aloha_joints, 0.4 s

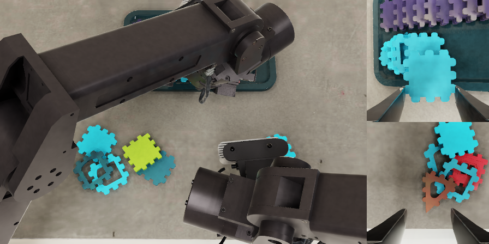R joints 74 85 51 -56 19 69, 121 -98 58, 27 -11 -96, 6 -99 13, 47. L joints -52 129 106 -66 -28 -48, 332 8 55, 35 28 -89, -2 -95 -31, 52. Camera -9 12 701, 37 0 -93, 0 -100 0
[-0.904, 2.244, 1.854, -1.159, -0.491, -0.832, 0.59, 1.285, 1.476, 0.894, -0.985, 0.331, 1.200, 0.54]

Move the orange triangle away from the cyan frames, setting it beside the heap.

[-0.863, 2.372, 1.974, -1.171, -0.509, -0.787, 0.46, 1.193, 1.571, 0.829, -0.811, 0.314, 1.103, 0.25]
